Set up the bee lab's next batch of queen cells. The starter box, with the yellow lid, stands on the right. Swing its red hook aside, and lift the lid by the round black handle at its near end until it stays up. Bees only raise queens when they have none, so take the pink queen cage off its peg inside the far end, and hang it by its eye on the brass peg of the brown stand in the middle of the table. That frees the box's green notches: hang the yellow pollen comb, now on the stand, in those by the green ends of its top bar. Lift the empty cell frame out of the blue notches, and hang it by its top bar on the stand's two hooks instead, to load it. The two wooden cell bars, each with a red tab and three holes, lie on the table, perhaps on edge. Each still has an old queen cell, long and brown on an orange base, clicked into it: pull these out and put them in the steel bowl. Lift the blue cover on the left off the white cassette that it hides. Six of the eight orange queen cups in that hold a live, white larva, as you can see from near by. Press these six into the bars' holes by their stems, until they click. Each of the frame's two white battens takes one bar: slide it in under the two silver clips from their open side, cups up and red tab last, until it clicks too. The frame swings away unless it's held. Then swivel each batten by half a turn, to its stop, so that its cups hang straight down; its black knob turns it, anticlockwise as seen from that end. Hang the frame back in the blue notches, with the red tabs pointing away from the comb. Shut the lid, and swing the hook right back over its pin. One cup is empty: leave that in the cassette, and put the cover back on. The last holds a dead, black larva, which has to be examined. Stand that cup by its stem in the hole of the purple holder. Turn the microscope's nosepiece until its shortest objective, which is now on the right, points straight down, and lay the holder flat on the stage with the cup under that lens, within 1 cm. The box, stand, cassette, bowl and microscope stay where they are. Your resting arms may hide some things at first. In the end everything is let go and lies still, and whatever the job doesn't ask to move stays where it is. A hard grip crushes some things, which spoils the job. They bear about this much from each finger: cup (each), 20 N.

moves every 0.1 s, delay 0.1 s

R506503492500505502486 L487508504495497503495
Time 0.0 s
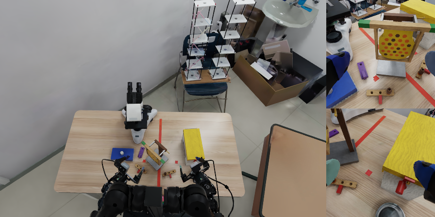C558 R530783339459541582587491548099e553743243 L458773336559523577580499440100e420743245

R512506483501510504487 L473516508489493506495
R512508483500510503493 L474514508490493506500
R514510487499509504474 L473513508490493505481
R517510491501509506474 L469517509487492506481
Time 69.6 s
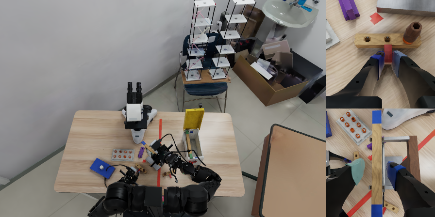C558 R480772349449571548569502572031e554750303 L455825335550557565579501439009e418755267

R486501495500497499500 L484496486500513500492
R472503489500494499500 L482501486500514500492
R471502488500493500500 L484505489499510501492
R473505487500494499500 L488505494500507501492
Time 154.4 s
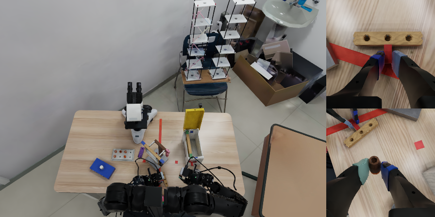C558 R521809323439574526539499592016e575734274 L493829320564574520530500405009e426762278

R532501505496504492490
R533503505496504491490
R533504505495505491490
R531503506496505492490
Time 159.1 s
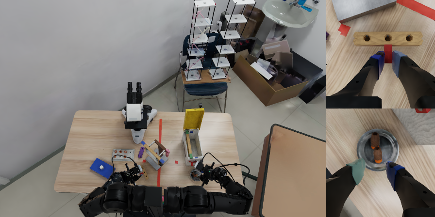C558 R550813326464591521554502584029e579725278 L460819329559574532546502411009e408749274

L468506504499494500491
L470507505499493500491
L468508507499491499491
L471508506500492500491
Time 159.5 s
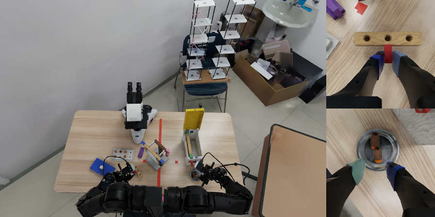C558 R550813326464591521554501584029e579725278 L448822331557573537554500416009e407747274

L479511504500495500491
L486515504500496500491
L492514503500497500491
L499511500
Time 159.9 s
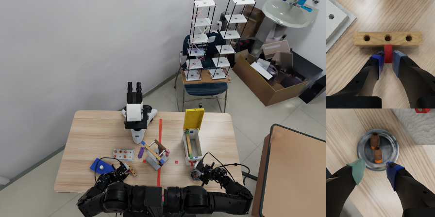C558 R550813326464591521554501584029e579725278 L440826333554574542561501420009e408748275

Re501496504 L501506500
Re501496504 L501502501
L501500501500500500518
L501500500500500500518
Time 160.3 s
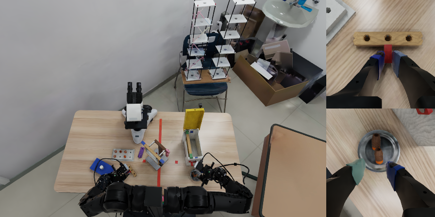C558 R550813326464591521554502584029e579725278 L440828333553573542561501421011e409749276

L501499500500500500514
hold
hold
hold
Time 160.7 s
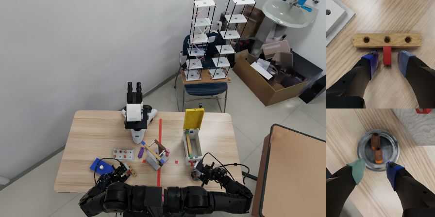C558 R550813326464591521554502584029e579725279 L440828333554573542561501421026e409749276

hold
R486493500501504507500 L497493498
R473487500501507514500 L494486496
R467486499501508518506 L492482495e485481497
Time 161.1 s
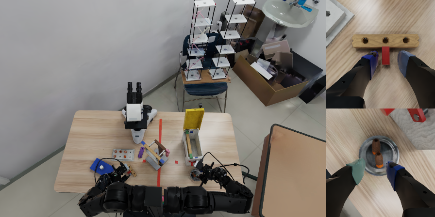C558 R547811327459588524557504582029e579724278 L440827332554573541561500420026e408748275

R467487500501508518506 L493481495e485480498
R471488500501507515500 L495486509496500503500
R473489501501506514500 L496491525493499506500
R477491501501505512500 L498488536497498506500
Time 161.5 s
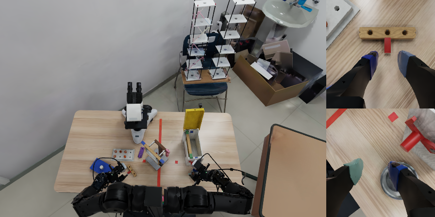C558 R535805327443576531563517576035e579724278 L436822333550578538561499421026e404743276

R477492501501506512500 L497488537497498506500
R474491501501506514500 L495492535493498507500
R476493501500505512500 L495493534495497506500
R477493502500505512500 L494496534495497507500
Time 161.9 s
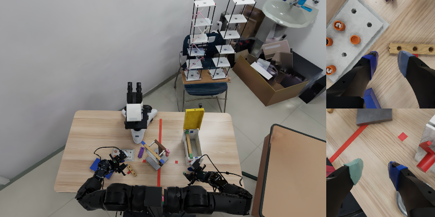C558 R526801329434565538566526571035e578726277 L434818347540585534564500423026e406746284

R476491502501506514500 L493500533492497508500e511504536
R478492502501506513500 L495499533494497507500e511501537
R477492502500506513500 L492503533493499510500
R474491503500507515500 L492511532490499512500
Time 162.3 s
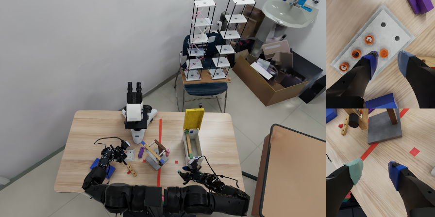C558 R518798330427552544566536566035e577730276 L432818360529592526567500426026e411748297

R481494501500505511500 L496507524493499508500
R481494501501506512500 L497501511498499503500
R477491503501508516500 L495501500
R473491503500508519500 L497502497
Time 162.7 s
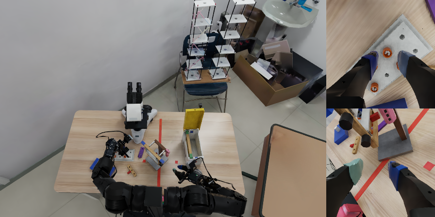C558 R509794332423537552564547561035e575735275 L431820368521596521567501426026e418748308

R476492502500508518500 L498502498e496494503
R485496500500505511500e489516491 L498502498e495493503
R487497499500504510500e489514491 L498500500
R489496502500505510500 L500498502
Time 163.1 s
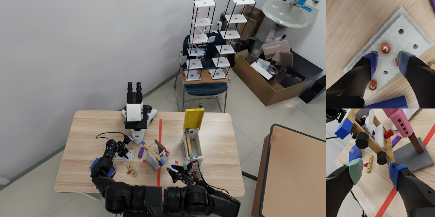C558 R502791333423521560559559556035e570742273 L430821366519596518567501425026e417747308

R487496501500505511500
R491497500500503507500
R492498500500503506500
R493498500500503507500
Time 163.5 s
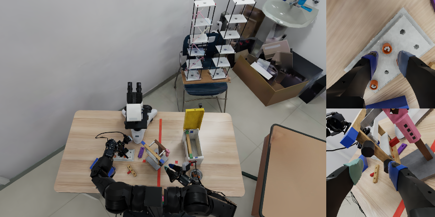C558 R498789335425511565555564553035e567746271 L430821366519596519567501426026e417747308

R491498499500503508500 Le497494504
R492498499500503507500 Le497494504
R491498499500503508500 L498500500
R493499498500501506500
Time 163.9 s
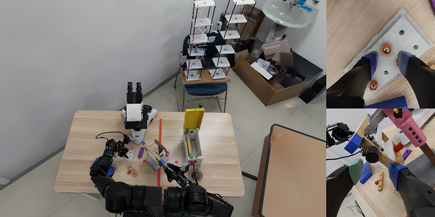C558 R496787335427503568551569551035e564749271 L430821367520596519567501426026e416746309

R496501498
R498501498
R498500499
R498500499
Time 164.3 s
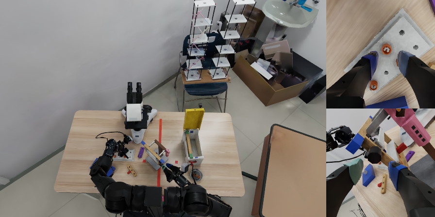C558 R495787335428501569549570551035e563750270 L431821366520596519567501426026e416746309

R498500499
R498500499
hold
hold
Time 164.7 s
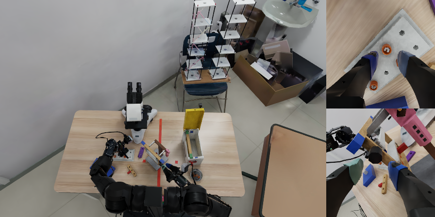C558 R494787335427500569549571551035e563751270 L431821367520596519567501426026e416746309

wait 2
L500508500
L500515500
L501515498
L502511499
L500506500
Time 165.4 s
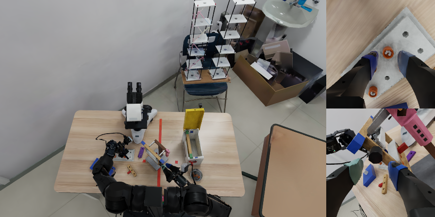C558 R494787335427500569549571551035e563751270 L430825367520596520568501427026e419747311

L501502499
L501500499499501500495
L502500499499501499495
L501500500500500500490
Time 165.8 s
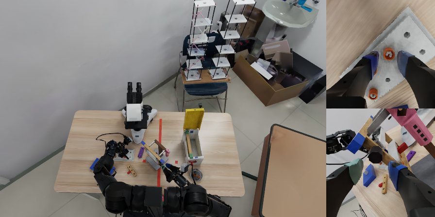C558 R494787335427500569549571551035e563751270 L430826367520596519568501427024e420747311

L502501499500500500490
L502501500500501500491
L500501500500500500493
L500501499500500500495
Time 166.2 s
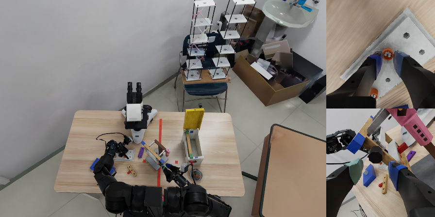C558 R494787335427500569549571551035e563751270 L430825367520596519568501426015e420747311

L500500500500500500495
L500497499500500500505
L499493498
L504483494
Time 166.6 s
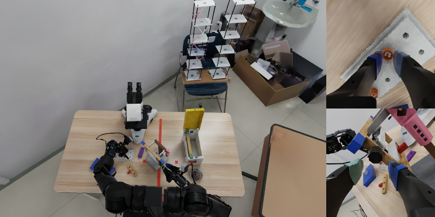C558 R494787335427500569549571551035e563751270 L430825367520596519567501426015e419746311

L508475490
L515480481e477490481
L519488472e479491479
L516496469
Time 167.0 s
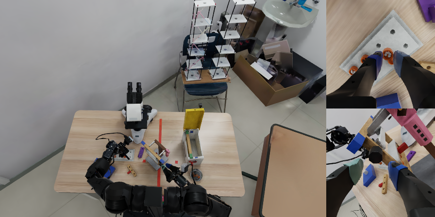C558 R494787335427500569549571551035e563751270 L433817362520596521569502427015e411744305

L515498468
L514498467
L511500468498500500500
L512502471
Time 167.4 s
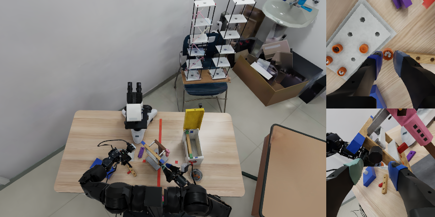C558 R494787335427500569549571551035e563751270 L438817350520596521568502427015e406742297

L511503475
L509504476
L507503481
L505502486
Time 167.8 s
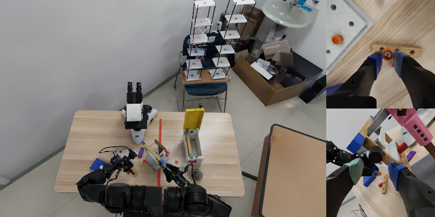C558 R494787335427500569549571551035e563751270 L442818341520596519569500427015e404741293

L503501491
L502503494
L501506496
L501508495
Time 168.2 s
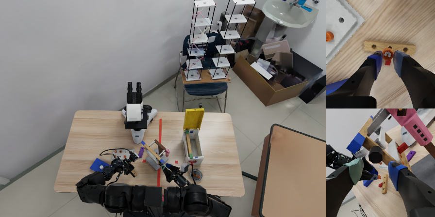C558 R494787335427500569549571551035e563751270 L443819338520596519568501427015e404741292

L501508496
L501507496
L501507496
L501504497
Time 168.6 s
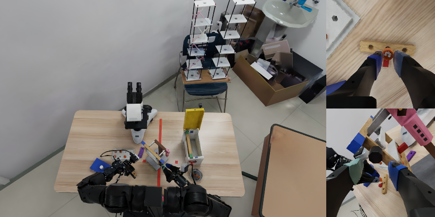C558 R494787335427500569549571551035e563751270 L443821336520596519568501427015e404742291

L501502498
hold
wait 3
L500502500
L499504500
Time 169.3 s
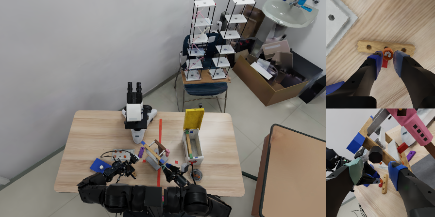C558 R494787335427500569549571551035e563751270 L444822336520596519568500427015e405743291

L499505499500501500500
L500506499
L501506499
L500506499
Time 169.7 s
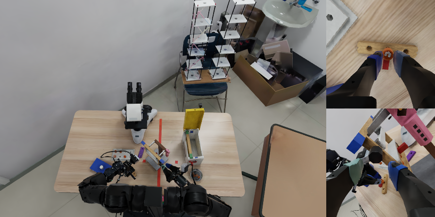C558 R494787335427500569549571551035e563751270 L443824336520596519568501427015e405743292

L499507499
L500507499
L500505498
L500504498
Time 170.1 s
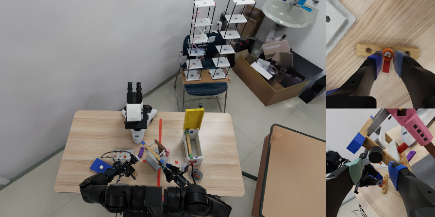C558 R494787335427500569549571551035e563751270 L443826336520596519568501426015e406744292

L499498499
L498492501
L499493501
L499496501
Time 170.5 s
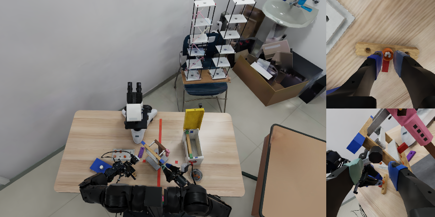C558 R494787335427500569549571551035e563751270 L443825336520596519567500426015e406744292

L500498501
L499498501
hold
hold
hold
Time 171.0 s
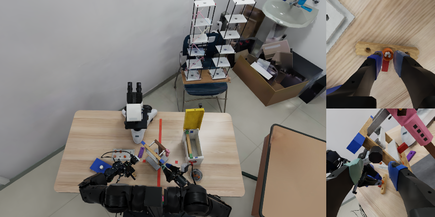C558 R494787335427500569549571551035e563751270 L443825335520596518567500426015e405744292

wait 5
L501503499
L501506497
L500507497
L501507498
L501506497
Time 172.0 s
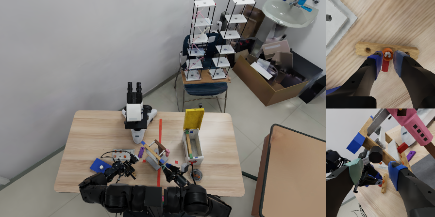C558 R494787335427500569549571551035e563751270 L443825336520596519568501427015e406744292

L501504496
L501503497499502500514
L501503497499502500507
L500502497
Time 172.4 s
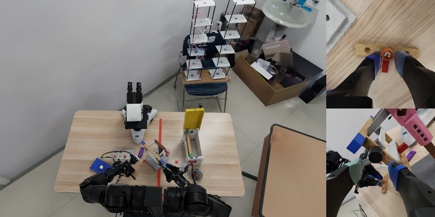C558 R494787335427500569549571551035e563751270 L443826336520596519568500426021e406744292

L501502497
hold
hold
hold
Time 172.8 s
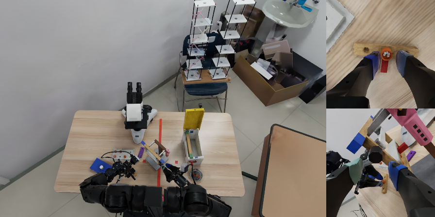C558 R494787335427500569549571551035e563751270 L443826336520596518567500426022e406744292

L499495501
L499489502500499500500
L499481502
L499477502
L492485508501492500500
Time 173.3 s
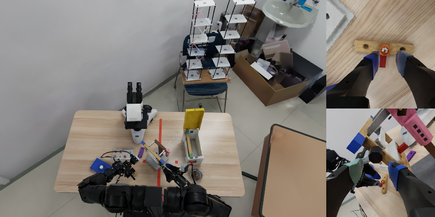C558 R494787335427500569549571551035e563751270 L443822335520596518567500426022e405743291

L485494513501485500500
L479499515501481500505
L478500516500481501505
L478500515500481501500
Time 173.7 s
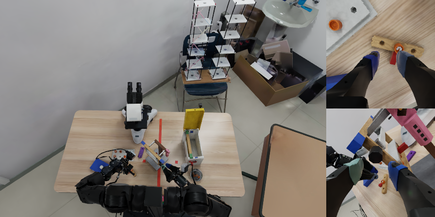C558 R494787335427500569549571551035e563751270 L438820340516596523580500440024e403741291

L479500515500481500500
L480500515500481500500
L480500515500481500500
L481499515500481500500
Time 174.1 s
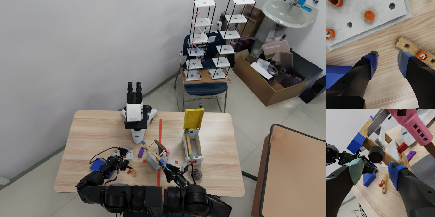C558 R494787335427500569549571551035e563751270 L430820345510596526593501463026e404742291

L480499516501481500500
L480499516501481500500
L480499516500481500500
L488499511500488499500
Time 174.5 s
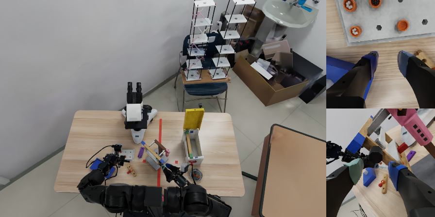C558 R494787335427500569549571551035e563751270 L422821351502596528599501488026e406744292

L490499510500490499500e505506502
L489499509500488500500
L488499509501488500500
L492500504500493500500
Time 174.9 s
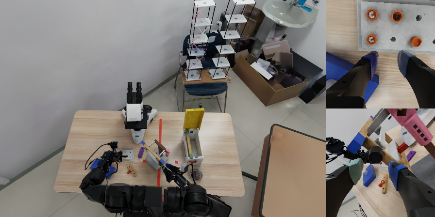C558 R494787335427500569549571551035e563751270 L418820355498596528600501504026e408746294

L494499505500494500500
L495498507500494499500
L494498507500493499500
L493499506500493499500
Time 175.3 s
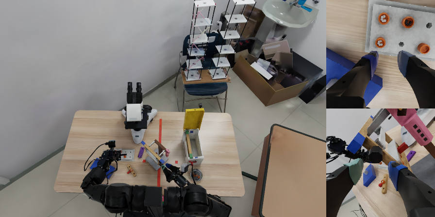C558 R494787335427500569549571551035e563751270 L415821357495596528599501512026e409747295

L494499506500493499500
L494499506500493500500
L497498504501496500500
L499498502
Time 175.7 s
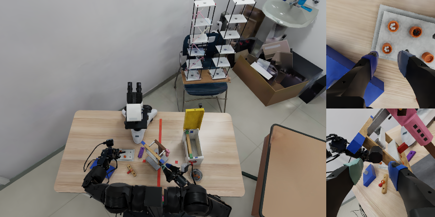C558 R494787335427500569549571551035e563751270 L413821359493596527598502520026e410747296

hold
L501499501
hold
L500498501
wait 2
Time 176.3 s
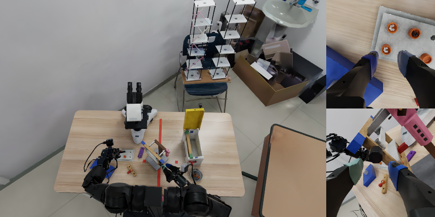C558 R494787335427500569549571551035e563751270 L413820359493596528598501521026e410747297

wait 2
L499508500
L499516500
L500516499
L501512499
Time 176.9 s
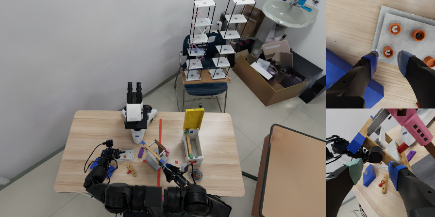C558 R494787335427500569549571551035e563751270 L412824359494596528598500522026e411748297

L499505500
L500502500
L500501500499500501495
L500501500499500501495
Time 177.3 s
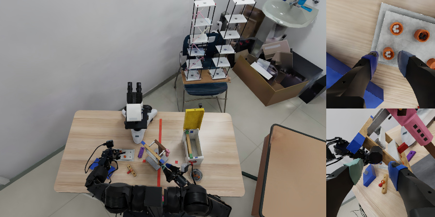C558 R494787335427500569549571551035e563751270 L412826359494596528597500522025e412749298

L501501501500501500490
L501501500500501500490
L500501499500500500491
L500501499500500500493
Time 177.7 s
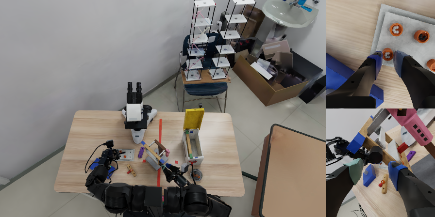C558 R494787335427500569549571551035e563751270 L412826359494596528598500522015e412749298

L500500500500500500495
L500500500500500500495
L500496499499500500505
L500493498
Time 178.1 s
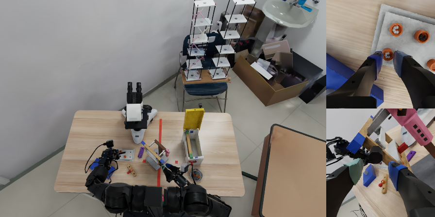C558 R494787335427500569549571551035e563751270 L412826359494596527597500522014e412749298

L504484497
L507477495500498499500
L519483489501496499500
L529491484502493499500
